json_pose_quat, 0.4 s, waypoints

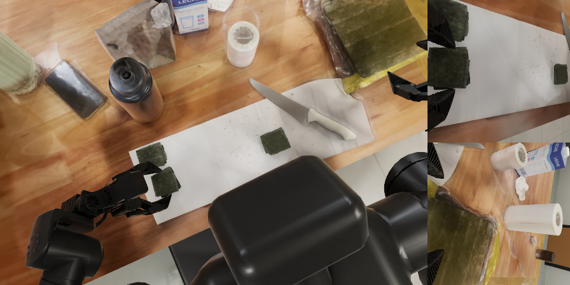R 271 -454 155, 76 28 -59, 35 -94 1, 95. L 232 146 11, -1 -64 -77, -100 2 0, 61. Camera 136 55 1020, 14 -6 -99, -40 -91 0
{"right": {"position": [0.271, -0.454, 0.155], "rotation": [0.076, -0.877, -0.159, -0.448], "gripper": 0.095}, "left": {"position": [0.232, 0.146, 0.011], "rotation": [0.242, 0.659, -0.671, 0.238], "gripper": 0.061}}

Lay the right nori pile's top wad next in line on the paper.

{"left": {"position": [0.234, 0.123, 0.041], "rotation": [0.243, 0.657, -0.673, 0.237]}}
